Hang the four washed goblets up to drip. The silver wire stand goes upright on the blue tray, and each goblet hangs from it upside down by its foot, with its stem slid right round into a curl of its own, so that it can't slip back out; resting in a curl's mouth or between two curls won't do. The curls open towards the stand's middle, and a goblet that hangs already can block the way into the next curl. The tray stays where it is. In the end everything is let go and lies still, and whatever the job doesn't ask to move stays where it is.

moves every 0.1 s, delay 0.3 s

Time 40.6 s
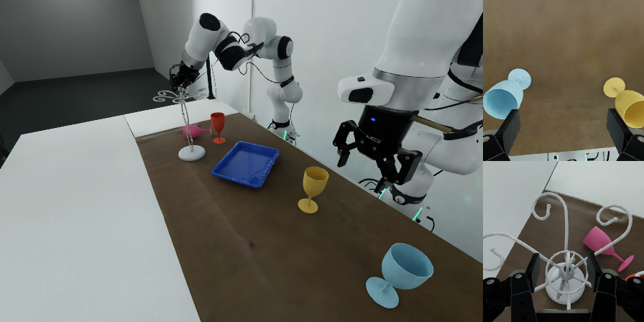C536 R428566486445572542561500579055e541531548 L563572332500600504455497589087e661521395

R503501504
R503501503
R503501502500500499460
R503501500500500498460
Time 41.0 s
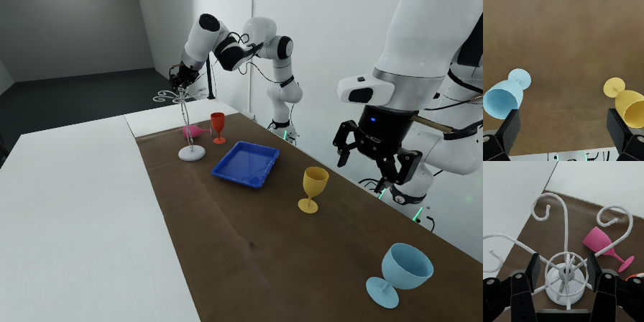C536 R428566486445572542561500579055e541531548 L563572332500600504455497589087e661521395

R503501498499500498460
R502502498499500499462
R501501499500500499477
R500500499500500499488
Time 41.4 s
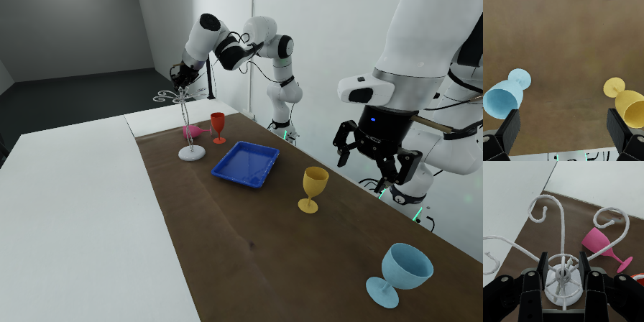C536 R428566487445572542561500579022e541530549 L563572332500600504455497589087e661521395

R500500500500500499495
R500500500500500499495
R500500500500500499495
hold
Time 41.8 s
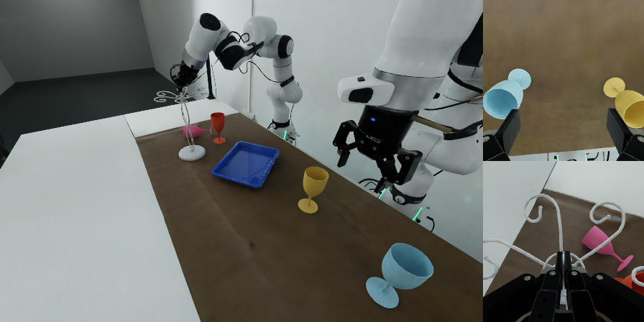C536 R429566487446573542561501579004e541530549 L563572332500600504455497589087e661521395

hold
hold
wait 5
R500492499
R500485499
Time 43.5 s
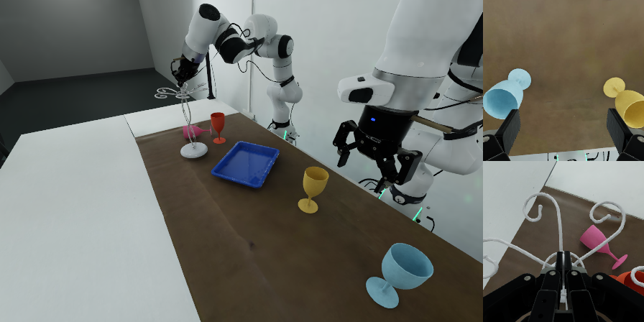C536 R430561486447575539557498582004e542529550 L563572332500600504455497589087e661521395

R534471492499480504495
R541473491499479504495
R532479496499484504495
R535482496500485504495
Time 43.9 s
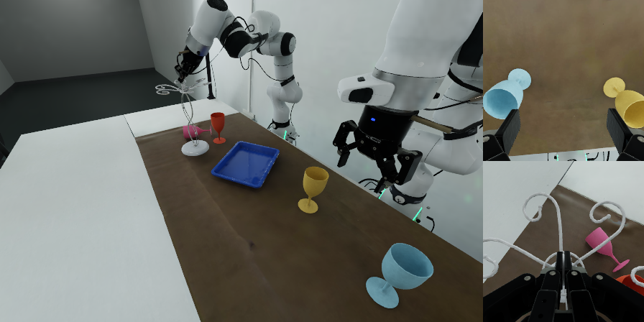C536 R435555482442576529543498590004e546526554 L563572332500600504455497589087e661521395

R536483494500485505495
R533485492500485505495
R538485490499485505495
R541484489499484504495
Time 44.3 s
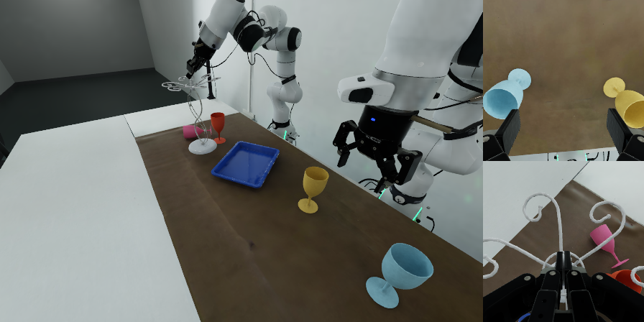C536 R444551479438576521531499595004e553522560 L563572332500600504455497589087e661521395

R542483489499484504495
R544483489498484504495
R545484489498484505495
R546485488498484505495
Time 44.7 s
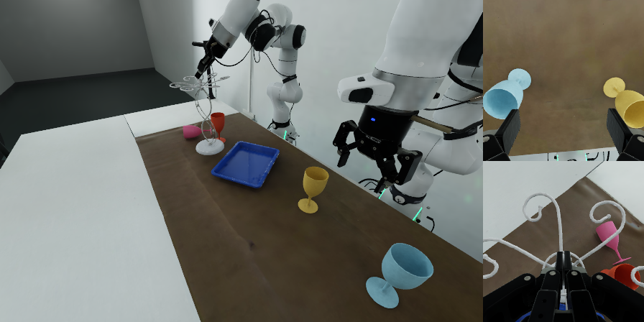C536 R457549473436576511516498599004e560519566 L563572332500600504455497589087e661521395

R533487494498487505495
R533487494498487504495
R534487492498486504495
R539487489498485504495
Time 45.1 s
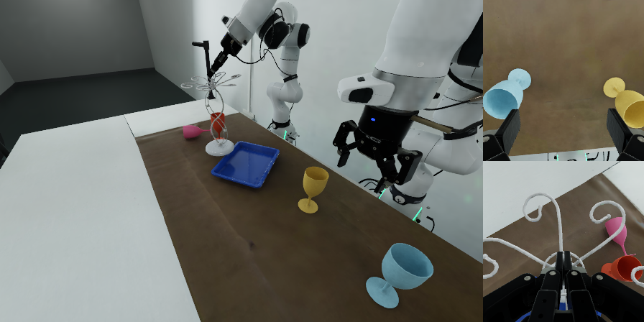C536 R470548468435576502502499600004e566518571 L563572332500600504455497589087e661521395

R544488487498484504495
R547488487497483504495
R542489489497484504495
R541491490497483505495
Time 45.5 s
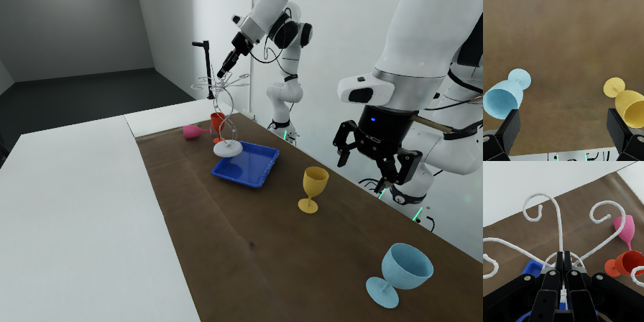C536 R479548464435576496491499600004e570517575 L563572332500600504455497589087e661521395

R541493490497482505495
R530492494497486504495
R526495496497486504495
R523497496497486504495
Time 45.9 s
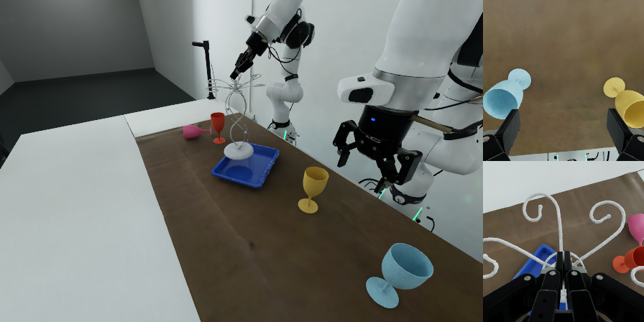C536 R494548458437576484474499597004e574517580 L563572332500600504455497589087e661521395

R520502496496487504495
R517506498496489503495
R512508501496492503495
R506508504497494503495
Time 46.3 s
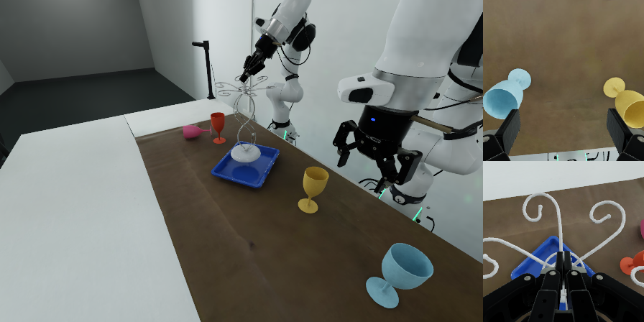C536 R501550455439576478464499593004e577517583 L563572332500600504455497589087e661521395

R502507505496496503495
R501507505496497503495
R500506505496498504495
R499504505495498504495
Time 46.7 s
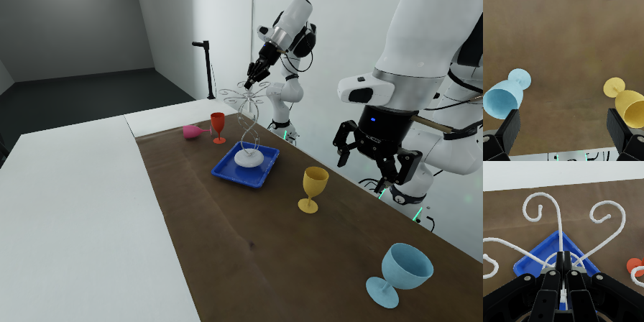C536 R505557454441576474458499591004e578517585 L563572332500600504455497589087e661521395

R498499506495499504495
R497496506495500504495
R497494506494500505495
R497493505494500505495
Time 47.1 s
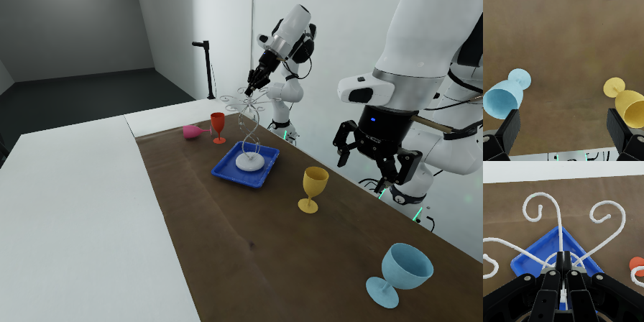C536 R506564454442577474456498590004e578517585 L563572332500600504455497589087e661521395

R496494505494500505495
R496497505495501504495
R496500504495501504495
R496501504496501504495
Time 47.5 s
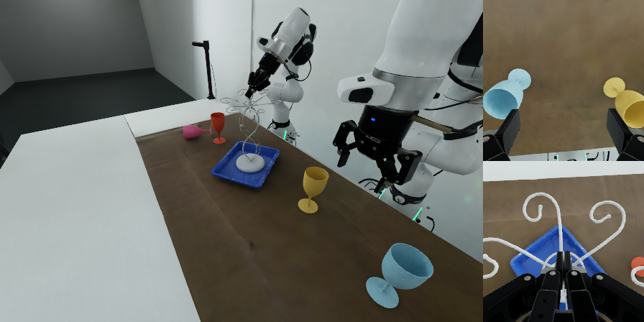C536 R506565454442577473456498590004e578517586 L563572332500600504455497589087e661521395

R496501503496501504495
R495501503496501504495
R495501503496501504495
R495501503496500504495
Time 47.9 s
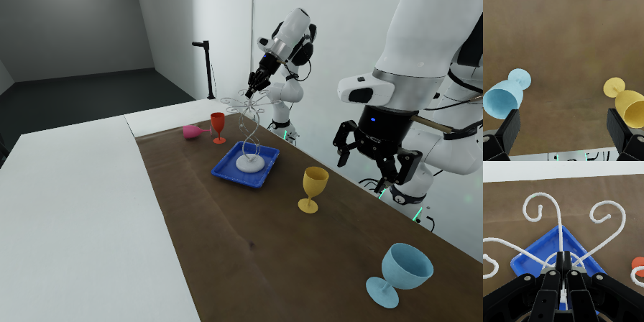C536 R506565455442577472456499590004e579518587 L563572332500600504455497589087e661521395

R495501503496500504495
R496501504497500503495
R498501505
R499500504
R500500502
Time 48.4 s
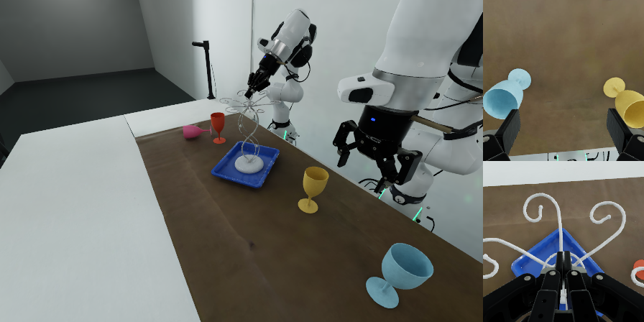C536 R505565454440574470456500590004e579518587 L563572332500600504455497589087e661521395

hold
hold
hold
R500500499500500500540
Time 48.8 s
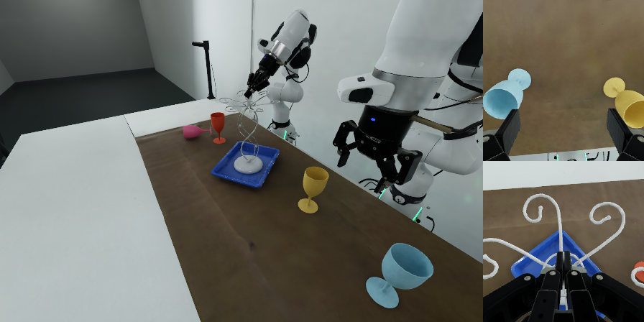C536 R505565456439573469456501590004e580518589 L563572332500600504455497589087e661521395

R500500499500500500540
R500500500500500500540
R502499499500500500538
R508491501500500500526
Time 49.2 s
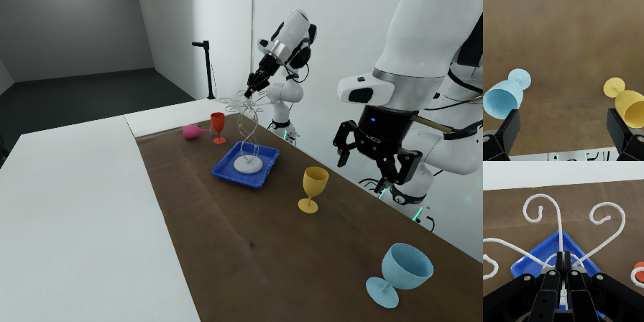C536 R505565456439573470456501590017e580518589 L563572332500600504455497589087e661521395

R514484504500500500514
R521474508
R525467513
R513470523501502497500
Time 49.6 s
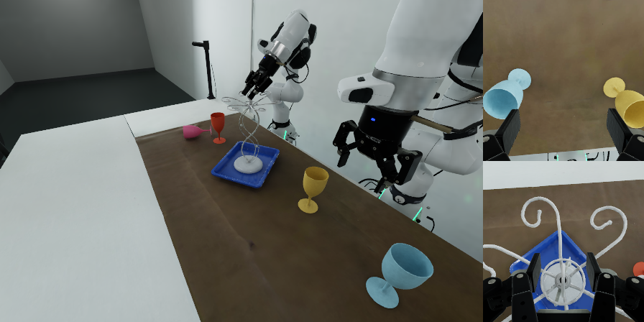C536 R505565456439573469456500590055e580518589 L563572332500600504455497589087e661521395

R500477532502502494500
R493487530503502493500
R482497529504501491500
R477506527505501490500
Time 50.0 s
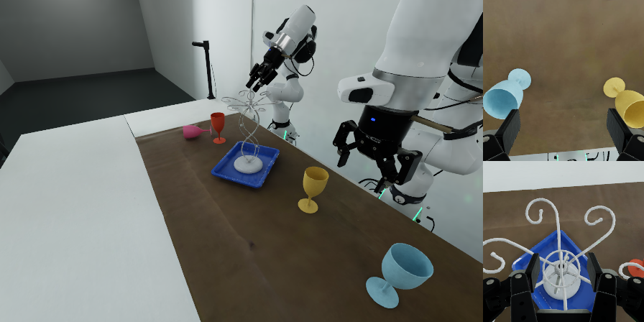C536 R509557461438573471458500591056e582519594 L563572332500600504455497589087e661521395

R472512528505501489500
R479510521504500491500
R478513521504500491531
R477516521505500491531
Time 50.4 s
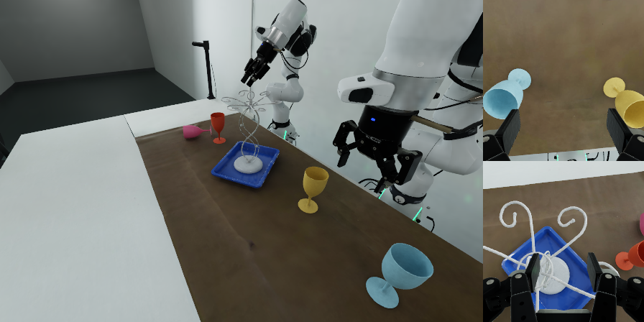C536 R501557470442578476461500592056e582519597 L563572332500600504455497589087e661521395

R473518524505501491530
R478515518504500492516
R477517517504500492505
R475519516504500491500
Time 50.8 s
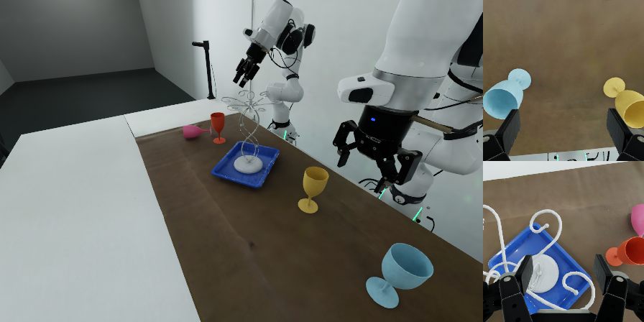C536 R493561478447582480464499593082e580519597 L563572332500600504455497589087e661521395

R470522518505500490500
R475518513504500492500
R474519513504500492500
R474519513503500492500
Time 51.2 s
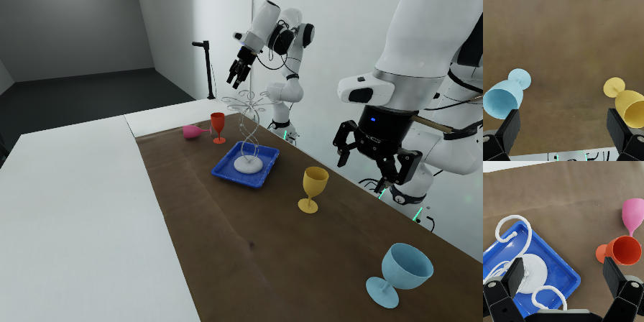C536 R485565485451586484467498594087e579519597 L563572332500600504455497589087e661521395

R470521516504500491500
R475517512503500492500
R473518512503500492500
R472519511503500492500
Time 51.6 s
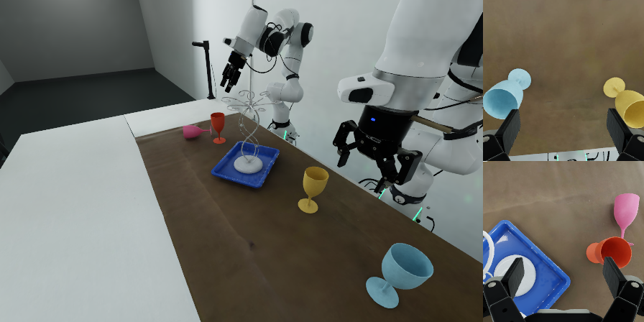C536 R476571492455589489469496595087e577518595 L563572332500600504455497589087e661521395

R468520513503500491500
R472515509502500492500
R470516508502500492500
R468517508503500492500
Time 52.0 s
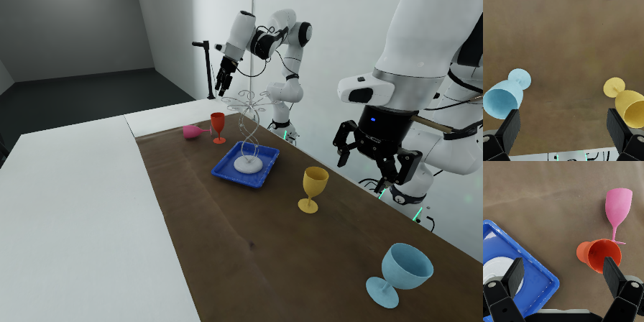C536 R469578498460591493471495596087e574518593 L563572332500600504455497589087e661521395

R465521511503500492500
R470517507502500493500
R469518507502500492500
R467519507502501492500
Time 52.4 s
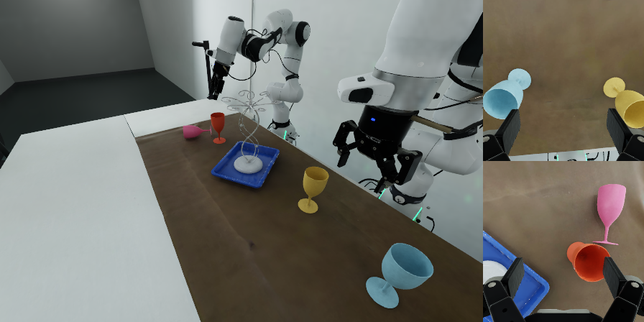C536 R461584504465594497473493596087e570517589 L563572332500600504455497589087e661521395

R464522510503501492500
R469518507502500493500
R469520507503500492500
R468522507503501492500
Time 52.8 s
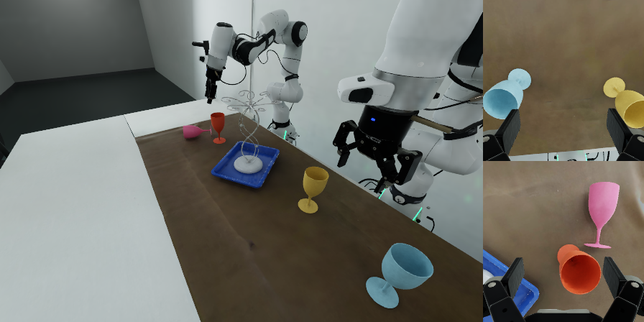C536 R453591510470595501476491597087e566517584 L563572332500600504455497589087e661521395

R465525510503501491500
R470520507502501492500
R469523508503501492500
R469525508503501491500
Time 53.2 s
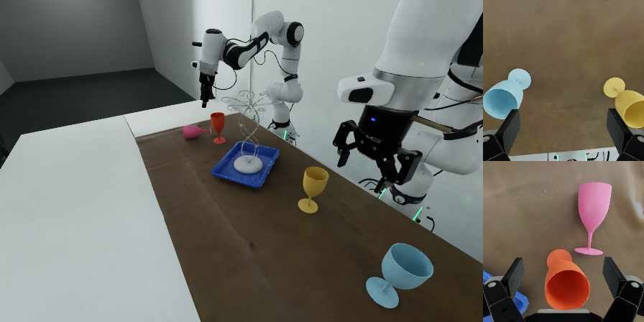C536 R447597514474596505477489597087e561518580 L563572332500600504455497589087e661521395

R467528510503501490500
R471523506502501492500
R470526507503501491500
R470529507503501491500
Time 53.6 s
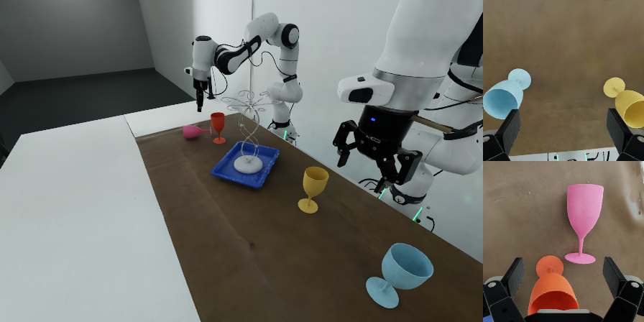C536 R439605520481598510480486597087e553519573 L563572332500600504455497589087e661521395

R468532509504502490500
R472527505502501491500
R473529504503502490500
R476530503503502490500
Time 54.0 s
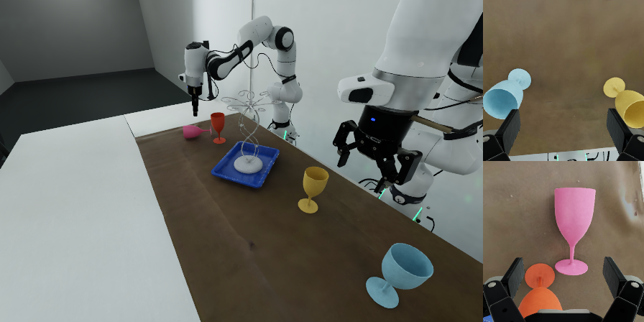C536 R432613526487598515483482597087e546522567 L563572332500600504455497589087e661521395

R478529502503502490500
R479528501502501491500
R481524500501501492500
R485520498500500493500
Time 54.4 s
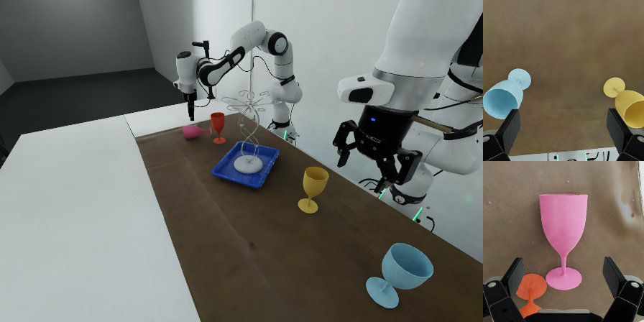C536 R427621530494598521485478596087e538527561 L563572332500600504455497589087e661521395

R489517496499500493500
R492514495499499494500
R493513495498499494500
R493513495498499495500
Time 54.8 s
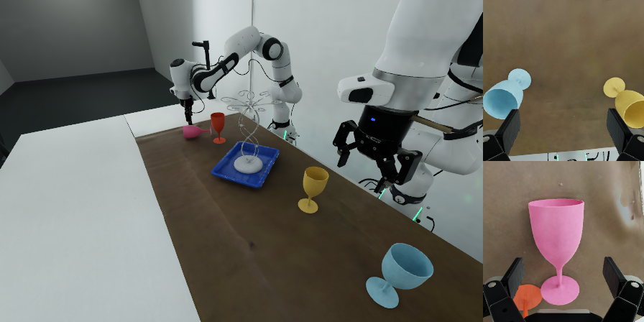C536 R424628532499597525487475596087e532531557 L563572332500600504455497589087e661521395

R494513495498499495500
R494514495498499495500
R494511494497499495500
R494509494497499496500
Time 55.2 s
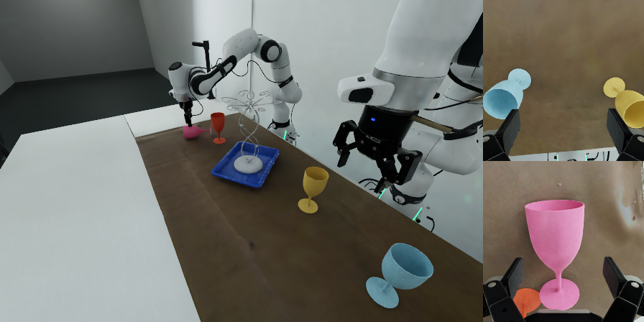C536 R423630532501596527487474596087e530533556 L563572332500600504455497589087e661521395

R494506493497499496500
R495505493496499496500
R495504493496499496500
R495505493496499496500
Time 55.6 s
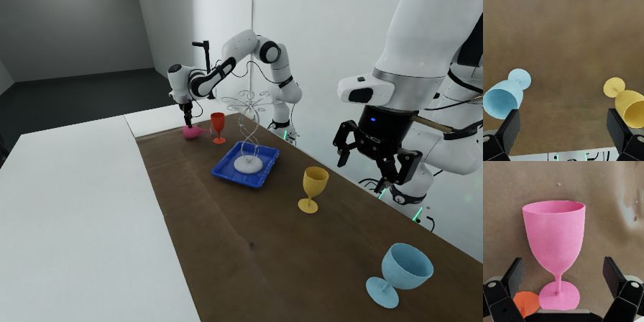C536 R423632533501596527487473595087e529533555 L563572332500600504455497589087e661521395

R494504494497499497500
R495504495
R497503496
R500501497
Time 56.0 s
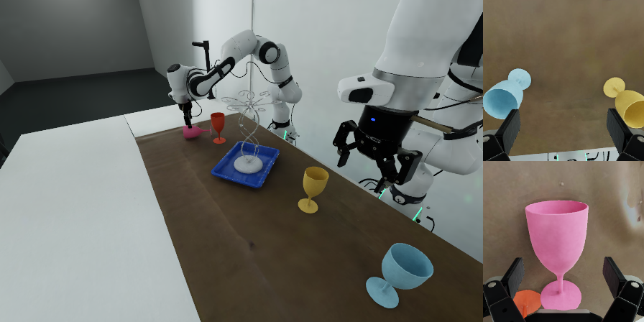C536 R422632532504597525486476596087e528534555 L563572332500600504455497589087e661521395

R502499498
R502498500
R502497501
R502498501
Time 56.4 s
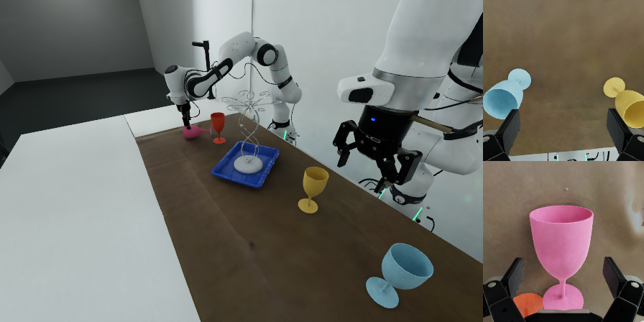C536 R421634531504597524485477596087e526536554 L563572332500600504455497589087e661521395

R503498501
R503498501
R503498501
R503498501
R503498501
R504507503
R504516505
R505526507
R503531508
R501530506
